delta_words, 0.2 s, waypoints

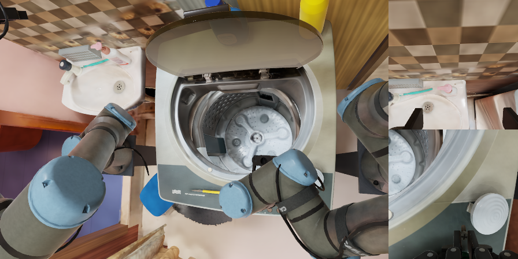R -4 823 -74, 37 93 5, 93 -37 -4, 11. L -705 446 393, 2 89 46, 100 0 -6, 88. Camera 856, -35 93 12, 93 36 0

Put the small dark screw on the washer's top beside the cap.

R down 3 near 2 tipaway 0 close 11
